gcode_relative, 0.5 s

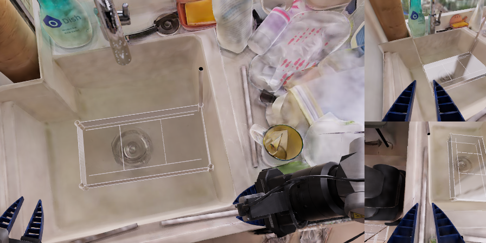R 219 -107 51, 2 60 -80, 100 3 4, 24. L 295 293 119, 85 -31 -42, -34 -94 1, 30. Camera 188 22 910, 26 -5 -96, -19 -98 0

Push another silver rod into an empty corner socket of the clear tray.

T1 G91 G1 X-5.8 Y-1.6 Z-11.1 A2.5 B1.1 C-2.2 S23.5
T2 G91 G1 X0.0 Y0.0 Z0.0 A0.0 B0.0 C0.0 S30.9
